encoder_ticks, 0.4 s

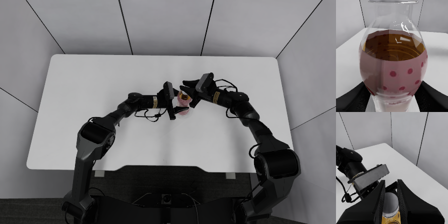R joints 10 109 -71 -86 -48 63, 445 -64 235, 45 84 -30, 87 -48 -4, 17. L joints -24 134 -89 83 -50 -52, 434 -72 106, 18 -92 -35, -98 -19 1, 61. Camera 40 -7 1014, 35 1 -94, 2 -100 0
2166,3290,1244,1073,1507,2770,17,1771,3577,1031,2996,1481,1456,61

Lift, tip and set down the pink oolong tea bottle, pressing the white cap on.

2174,3304,1266,1054,1537,2764,16,1774,3554,1036,2989,1473,1454,21
